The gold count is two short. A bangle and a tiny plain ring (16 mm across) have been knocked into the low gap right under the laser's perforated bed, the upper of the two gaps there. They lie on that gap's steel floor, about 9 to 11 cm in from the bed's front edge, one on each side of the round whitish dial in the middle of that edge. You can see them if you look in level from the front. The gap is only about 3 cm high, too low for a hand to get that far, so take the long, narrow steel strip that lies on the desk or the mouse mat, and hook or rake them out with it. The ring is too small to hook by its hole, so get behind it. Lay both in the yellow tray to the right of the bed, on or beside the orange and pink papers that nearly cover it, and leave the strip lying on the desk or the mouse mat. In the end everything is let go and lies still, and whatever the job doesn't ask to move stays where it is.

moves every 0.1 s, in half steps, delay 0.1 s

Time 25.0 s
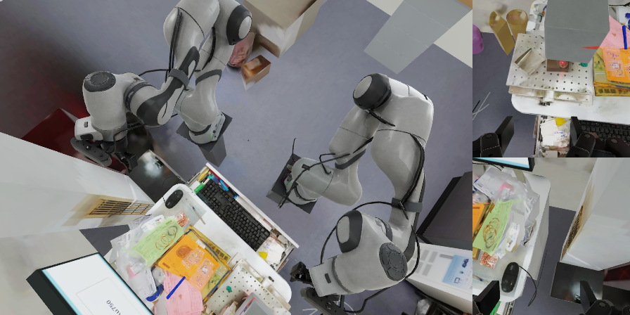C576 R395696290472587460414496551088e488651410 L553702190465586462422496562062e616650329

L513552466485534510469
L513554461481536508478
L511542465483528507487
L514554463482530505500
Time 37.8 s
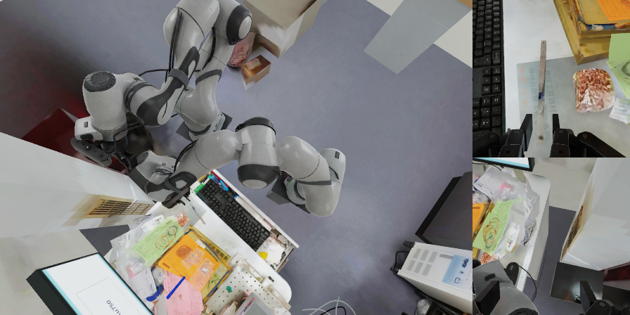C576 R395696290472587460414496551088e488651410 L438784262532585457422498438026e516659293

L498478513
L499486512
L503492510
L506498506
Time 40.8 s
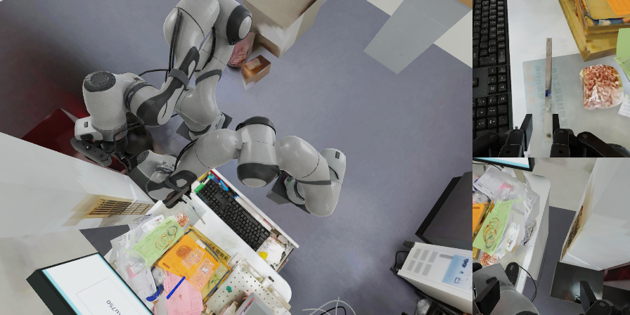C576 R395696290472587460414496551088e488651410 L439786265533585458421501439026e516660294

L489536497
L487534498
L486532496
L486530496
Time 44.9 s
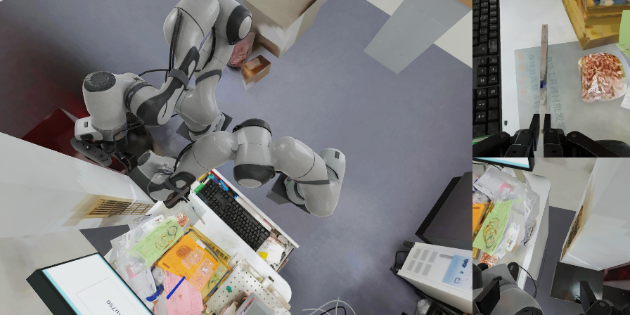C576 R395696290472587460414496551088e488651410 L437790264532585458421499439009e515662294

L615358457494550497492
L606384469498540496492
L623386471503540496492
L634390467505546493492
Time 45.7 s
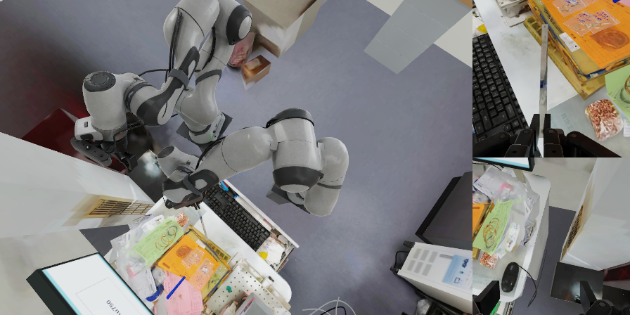C576 R395696290472587460414496551088e488651410 L458763254518583447404503472009e542634287

L624422477514538492492
L619434484517534493492
L611446486517534493492
L612450481516536492492
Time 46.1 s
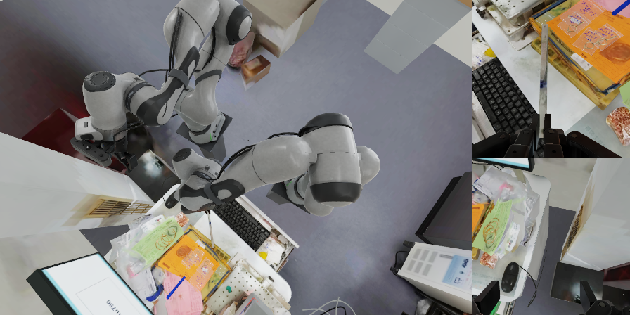C576 R395696290472587460414496551088e488651410 L472752249514585449401508487009e560626278

L596460485514530492492
L602462482516530492492
L607462479518530491492
L617460474519532490492
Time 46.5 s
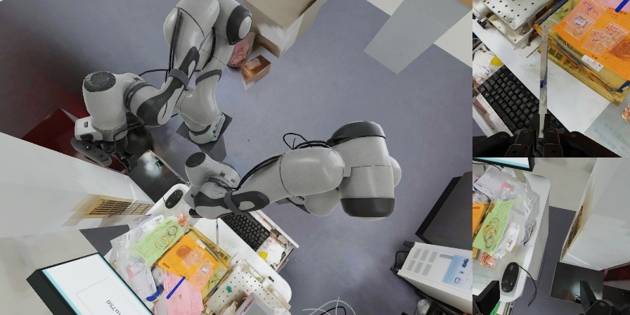C576 R395696290472587460414496551088e488651410 L480747247511588453401511497009e573623272

L604466479516528492492
L607470479519528492492
L611476479520530491492
L619480477524532490492
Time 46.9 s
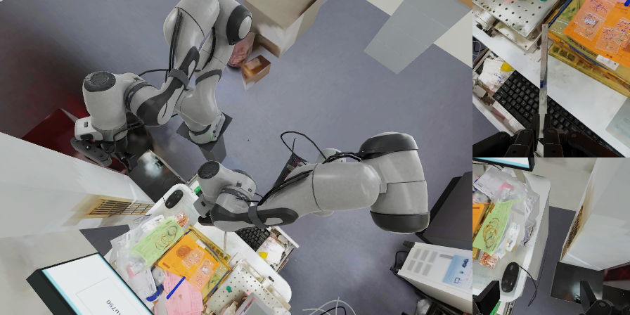C576 R395696290472587460414496551088e488651410 L492741242510591460402516510009e591624265

L601486485519528492492e645542457
L602492484522528495492e649552461
L604498483522532495492
L613504478527534495492
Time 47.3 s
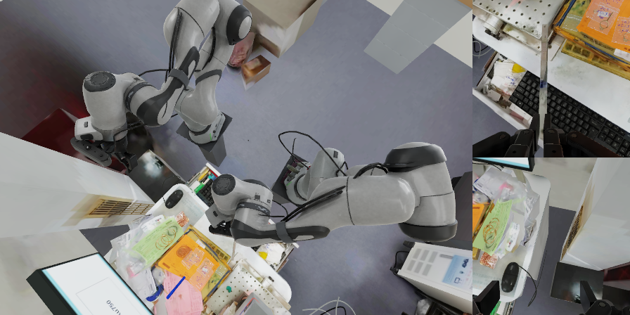C576 R395696290472587460414496551088e488651410 L504738236510594467404518521009e608628261

L615512473528534497492
L613518474529534498492
L606524478528534501492
L598532480524536503492
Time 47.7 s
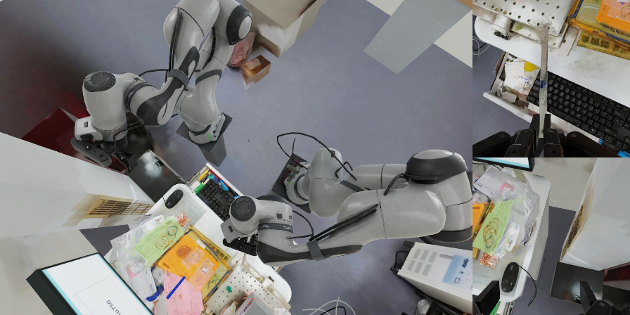C576 R395696290472587460414496551088e488651410 L516738229510597477407518532009e622635260

L591540479523536506492
L585544482522536507492
L577552479520536508492
L572556478518538508492
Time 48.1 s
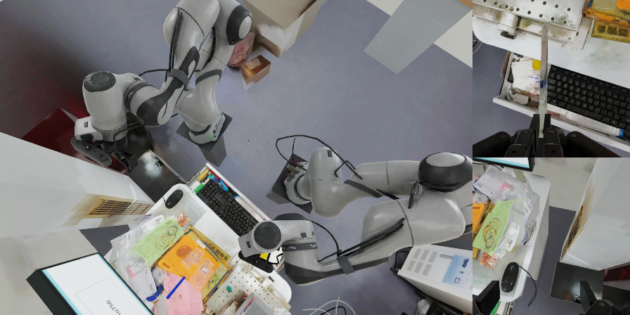C576 R395696290472587460414496551088e488651410 L529742220507599486411513543009e636644262

L566560479516538509492
L541548496512532510492
L531550495510532510492
L521552493507532512492
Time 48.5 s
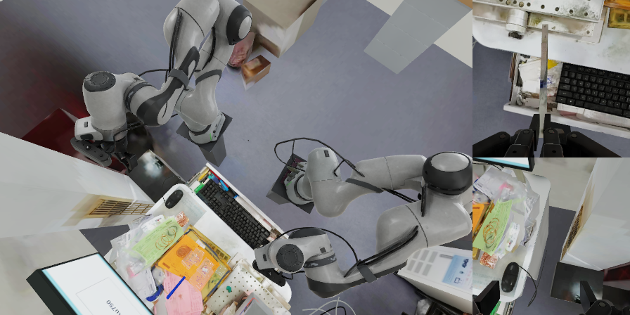C576 R395696290472587460414496551088e488651410 L541748212503600492416507554009e644652266

L517556489505532513492
L512554493505530513492
L502544504505528513492
L486540508500524513492
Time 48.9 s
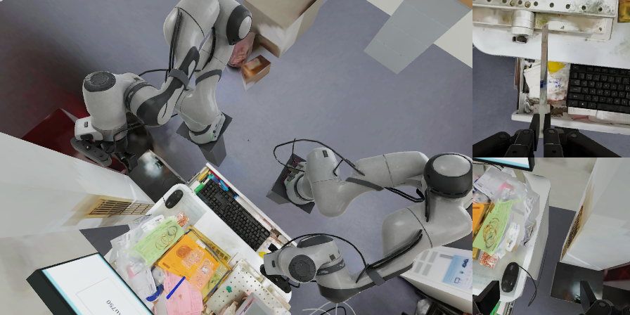C576 R395696290472587460414496551088e488651410 L546753206500600493420504560009e647654267

L473534510496520514492
L468532512496518514492
L466532518497516511492e519532481
L468532521497516511492e518530479
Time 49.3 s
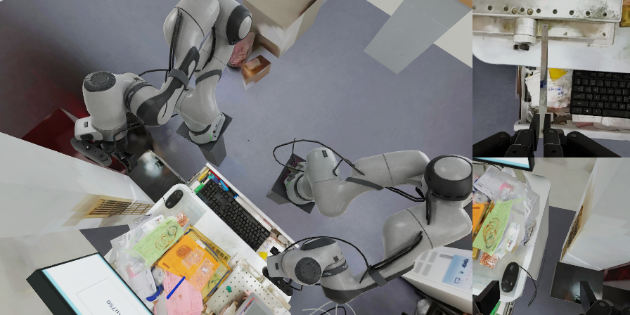C576 R395696290472587460414496551088e488651410 L547756202496600491422503563009e648656268

L465532523497514511492
L461530525498514513492
L460528528498514510492
L462524531500512509492
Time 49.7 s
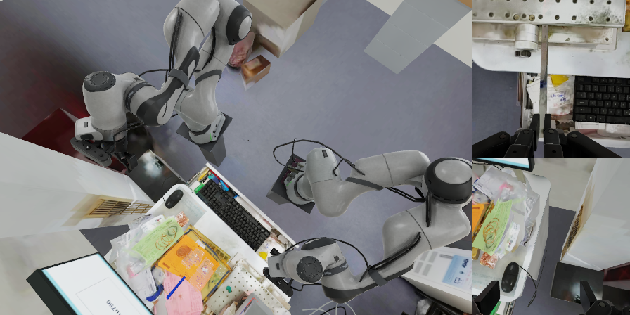C576 R395696290472587460414496551088e488651410 L546759200493599488423503564009e649657267

L464520535501512506492
L466518534501512506492
L469518535501512506492
L469518535501510506492
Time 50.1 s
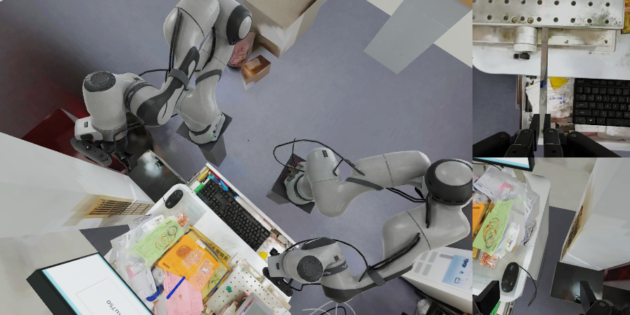C576 R395696290472587460414496551088e488651410 L546759200492599487423502564009e649657266

L470518537503510505492
L472514533503508505492
L478508523502506504492
L488502511
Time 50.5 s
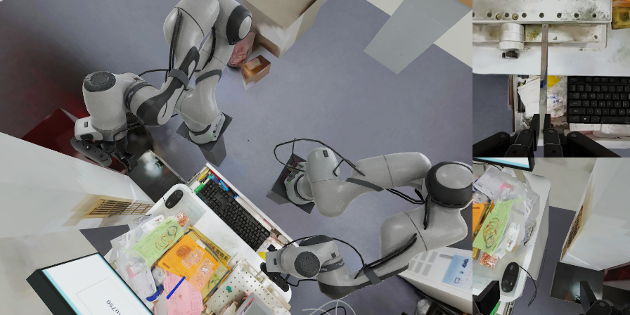C576 R395696290472587460414496551088e488651410 L543761203491599488426501567009e649658265

L496498502
L501498497
L504498495
L505498497
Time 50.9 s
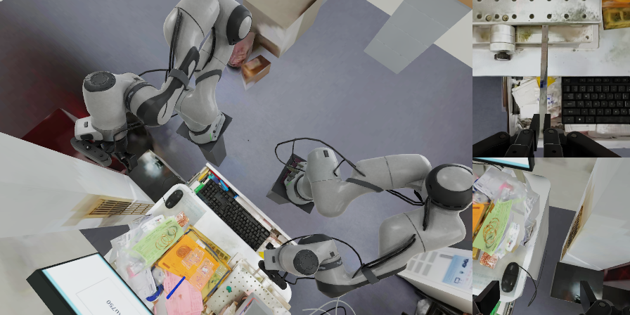C576 R395696290472587460414496551088e488651410 L541761205489599489427500568009e650659264

L507500496
L507500496
L507500496
L507500496
L505500497
L505500497
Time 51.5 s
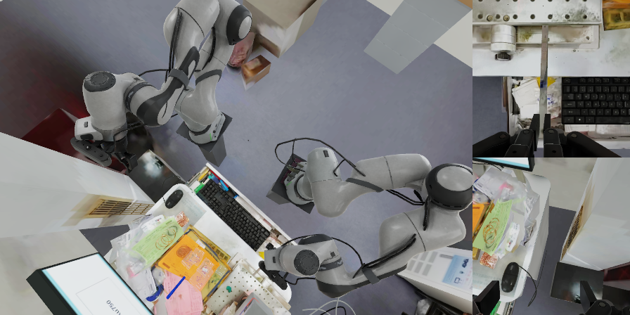C576 R395696290472587460414496551088e488651410 L541761204489599489426499568009e650659264

L504500498
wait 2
L499510494493502504492
L494520489487502509492
L488530490484500517492
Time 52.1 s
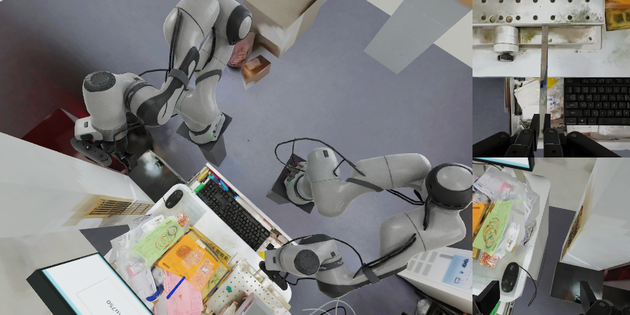C576 R395696290472587460414496551088e488651410 L542762203489598486427501568009e650660264

L481536499484498522492
L481536503484498522492
L480530506488498520492
L480526506489498517492
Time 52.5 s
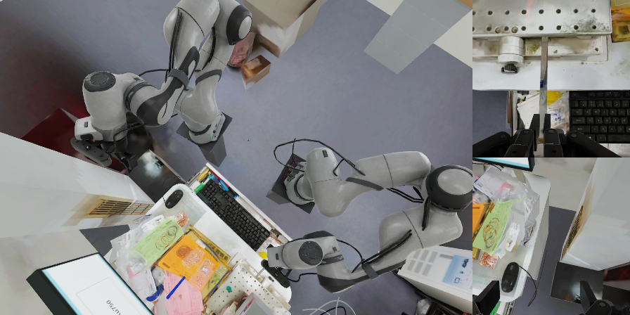C576 R395696290472587460414496551088e488651410 L541767200481595476427502568009e652662266

L484516508493500513492
L484514508495500512492
L483514507495500512492
L483518507493500513492
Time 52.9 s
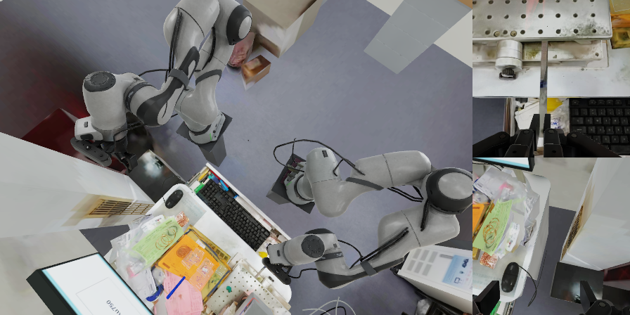C576 R395696290472587460414496551088e488651410 L540769199477593472427502568009e652663266

L481520508493500513492
L482514512497500511492e490488485
L481508515500500509492e488484486
L482504514501500506492
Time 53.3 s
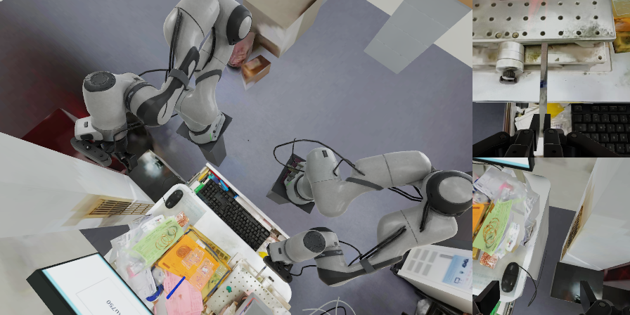C576 R395696290472587460414496551088e488651410 L540771198474591468426502567009e653664266

L484504513
L485504515
L485504515
L489504513
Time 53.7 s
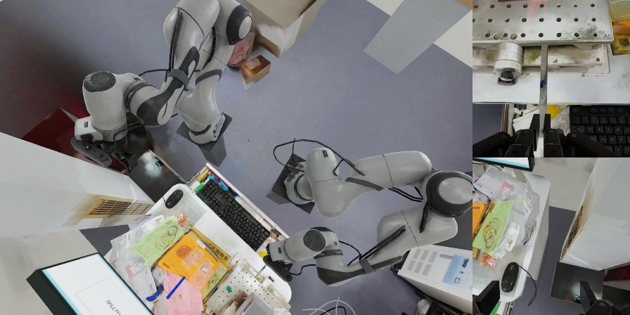C576 R395696290472587460414496551088e488651410 L538771199472590468426501567009e652663265

L493504508
L497502504
hold
hold
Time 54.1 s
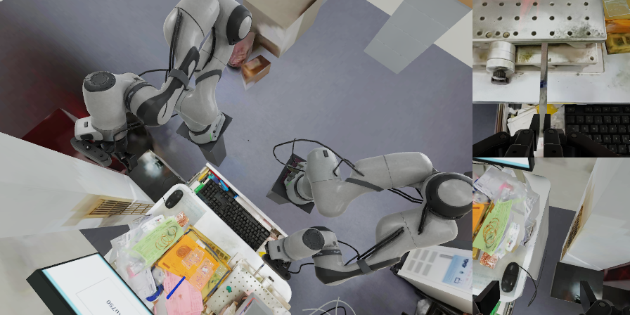C576 R395696290472587460414496551088e488651410 L538771200472591468426500568009e651661264

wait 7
L488498486
L477500474
L467502463
L459504456
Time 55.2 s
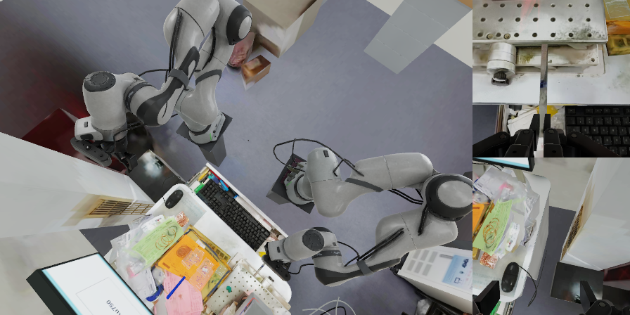C576 R395696290472587460414496551088e488651410 L537771199471590468426500567009e651661262

L459504456
L461504457503500496492e472502422
L470502464507500492492e466490432
L480500470513498486492
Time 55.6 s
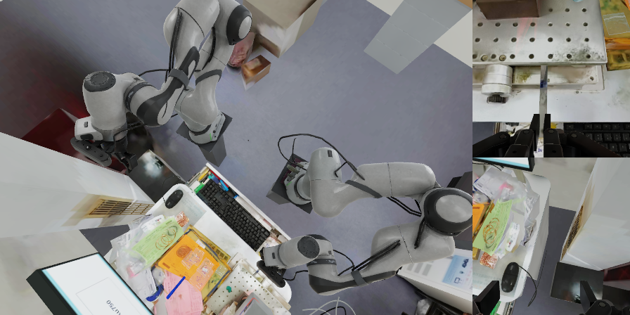C576 R395696290472587460414496551088e488651410 L530771193470590469427499568009e648662251

L488498477517498482492
L490494478517500477492
L497492486515502476492
L503490494513502477492
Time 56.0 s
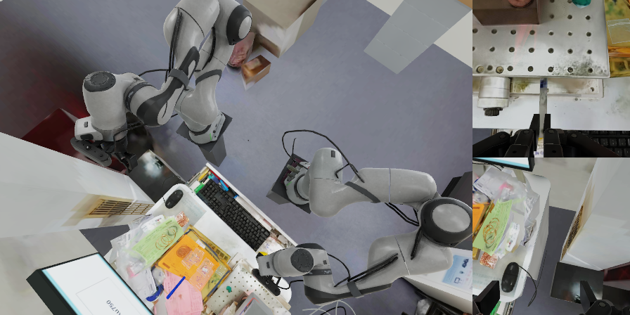C576 R395696290472587460414496551088e488651410 L528771190475594477425497566009e644661245

L514490509512504480492
L526490518509504484492
L532490526509504484492
L538488529509502486492
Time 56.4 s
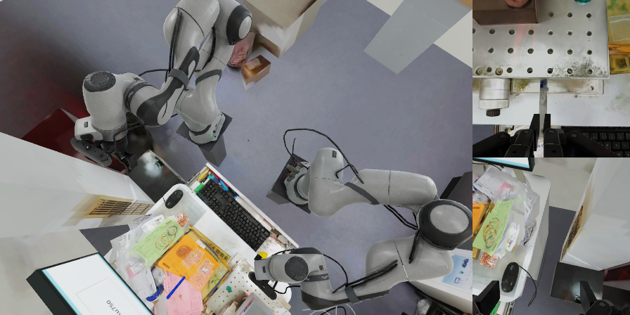C576 R395696290472587460414496551088e488651410 L528770190480596480426498567009e642659243

L540488537509502486492
L541490544509502486492
L541490546510504485492
L541490548511504487492
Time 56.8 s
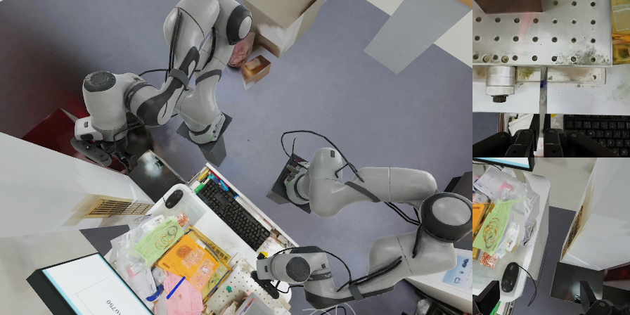C576 R395696290472587460414496551088e488651410 L532768193484597483425499566009e643657248

L541490546511504487492
L540490549511504487492
L538490550511504487492
L536488551512504489492
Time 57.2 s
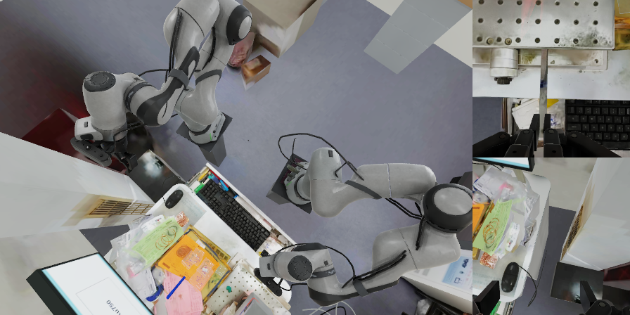C576 R395696290472587460414496551088e488651410 L536767197487598486425500566009e644657252

L528490544511504492492
L526492541511504492492
L525492539513504491492
L521492534511504492492
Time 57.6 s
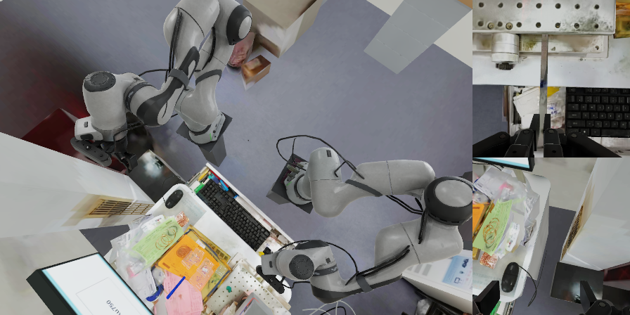C576 R395696290472587460414496551088e488651410 L540766200490599489425500566009e646657256

L521494534512504489492
L521494536512504489492
L521494536512504489492e513516507
L523494535512506489492e514516506
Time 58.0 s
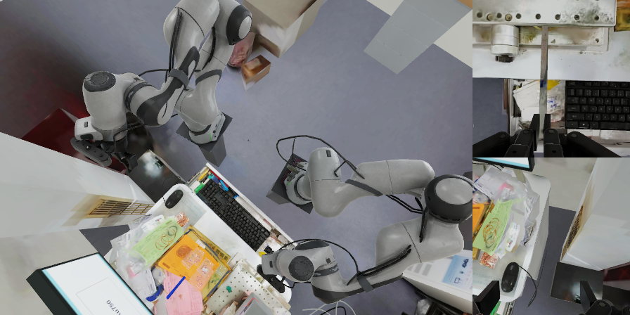C576 R395696290472587460414496551088e488651410 L541765202493599491425500566009e647657257

L524494537514506488492
L521494534513504491492
L518494529511504492491
L516494526510504493491
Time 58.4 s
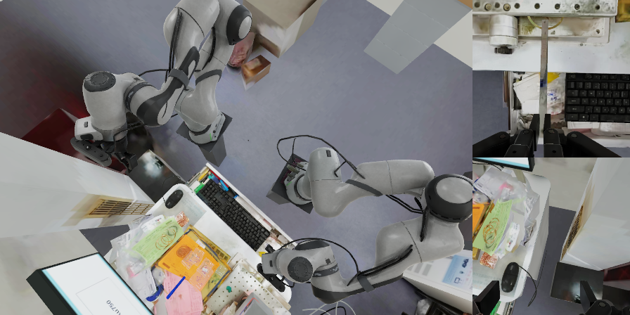C576 R395696290472587460414496551088e488651410 L542765204495600494425500566009e647658257

L515496524508504494491
L514496522508504494491
L514496522508504494491
L511496517506504494491
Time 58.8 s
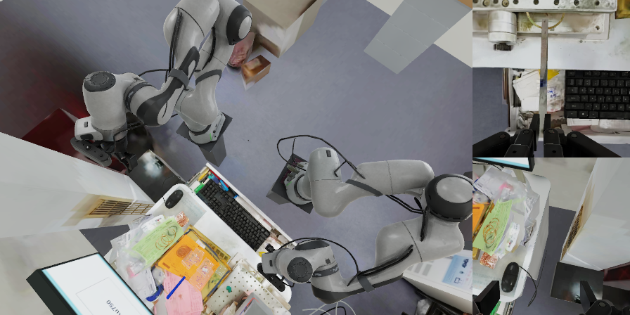C576 R395696290472587460414496551088e488651410 L543765205497600496425500566009e647658257

L508498511
L503498505
hold
hold
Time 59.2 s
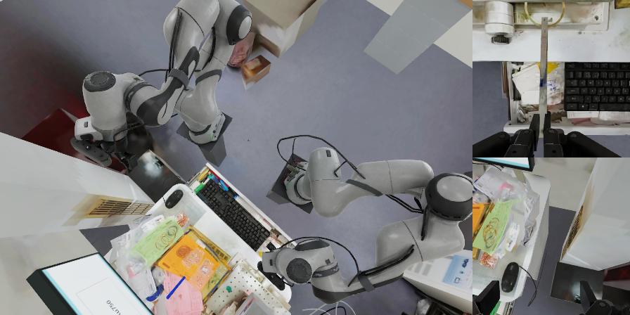C576 R395696290472587460414496551088e488651410 L544765207498600498426500567009e648658257

hold
hold
L497488499
L496474497
L520448496498504501491
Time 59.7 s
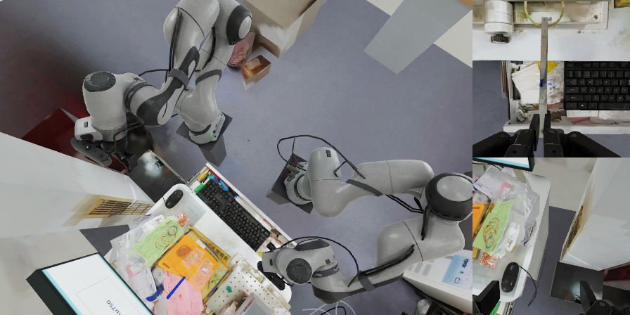C576 R395696290472587460414496551088e488651410 L544764207498600498426500567009e648659258

L545428494496510502491
L565430477493508504491
L575440462492504506491
L574454456492502506491
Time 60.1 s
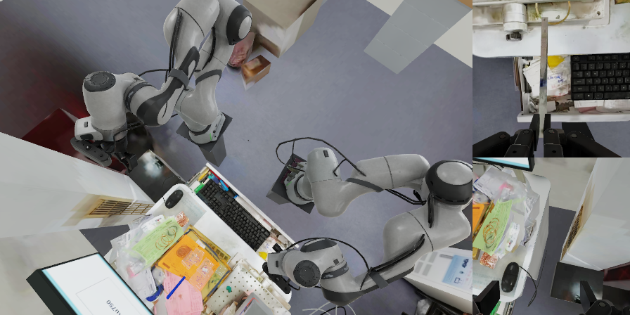C576 R395696290472587460414496551088e488651410 L551755205500600496429503570009e651661267

L567474451494500506491
L559488441494500506491
L558500426494498501491
L541506437
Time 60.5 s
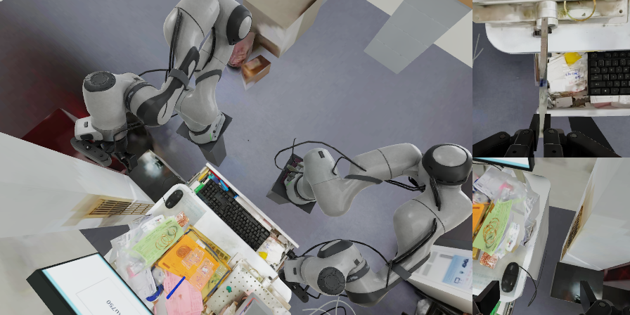C576 R395696290472587460414496551088e488651410 L562751199498600494429503570009e656667279

L542520435497502499491
L547530430500504500491
L555540421500506500491
L541532433
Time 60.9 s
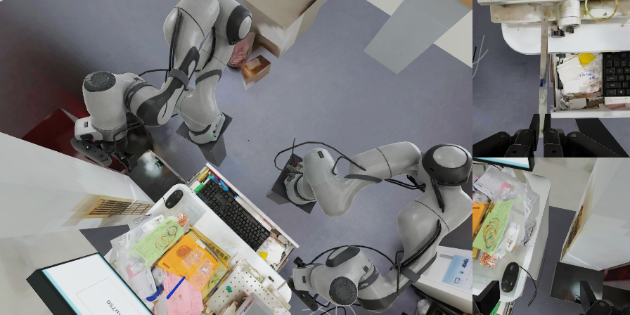C576 R395696290472587460414496551088e488651410 L569753192497600494429502570009e656669280

L535542429501508502491
L528552424500514504491
L518546432499512503491
L499544435494508506491
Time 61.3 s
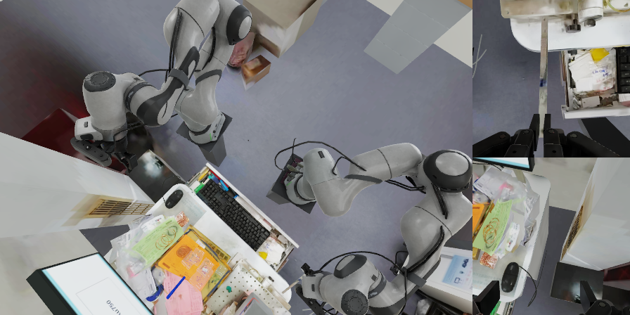C576 R395696290472587460414496551088e488651410 L576758186495600497432499573009e657671278

L483540439487504509491
L470540439482502512491
L465542442479502516491
L462542445480500518491
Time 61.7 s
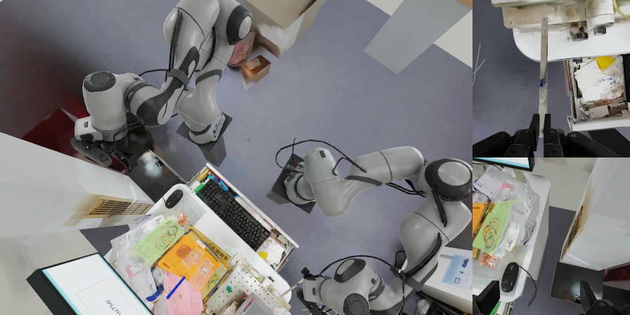C576 R395696290472587460414496551088e488651410 L575763180491599494434499575009e658673274

L460538451481498519491
L463534456483498518491
L471524466487498514491
L472520469488496511491
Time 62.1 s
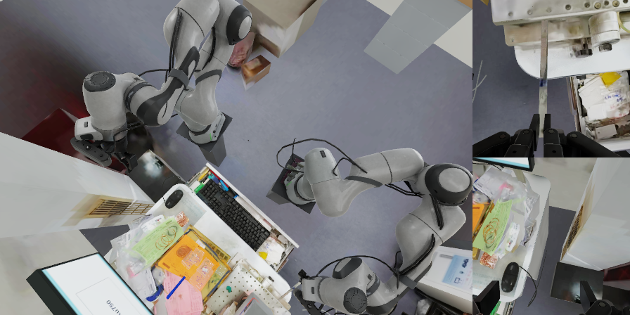C576 R395696290472587460414496551088e488651410 L571769176482598487435499576009e660678273

L475516470489496508491
L474518468487496509491
L475518470489496508491
L473520471490496510491
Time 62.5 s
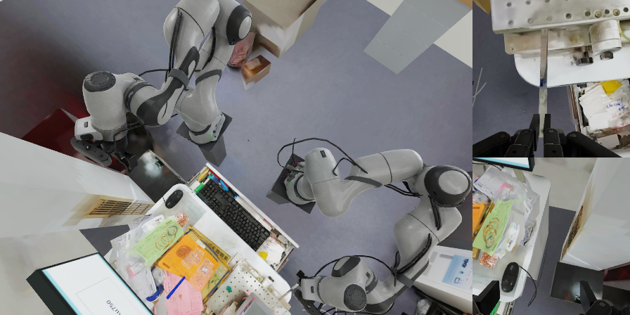C576 R395696290472587460414496551088e488651410 L569770174480597484435499576009e661680272

L476520472490496510491
L480516475490496507491
L483512477492496506491
L486508478494498506491
